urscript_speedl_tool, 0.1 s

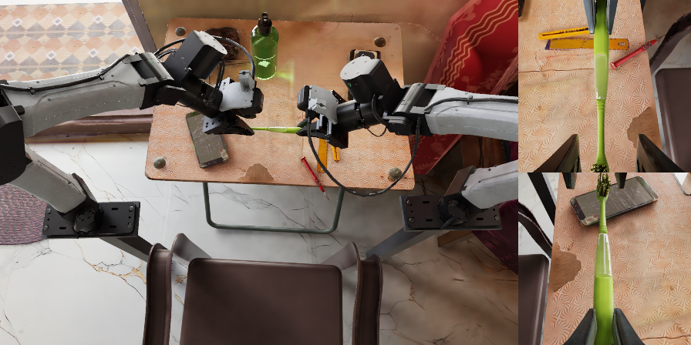R 81 762 375, -77 64 6, 9 1 100, 12. L -32 743 382, 69 72 -8, -9 -2 -100, 37. Camera 886, -1 94 34, 100 2 0

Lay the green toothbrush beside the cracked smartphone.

speedl(in_tool([0.000, 0.000, 0.000, 0.00, 0.00, 0.00]), a=5) # right
rq_move(237) # right
speedl(in_tool([-0.004, -0.010, 0.068, -0.04, 0.03, 0.03]), a=5) # left
rq_move(163) # left
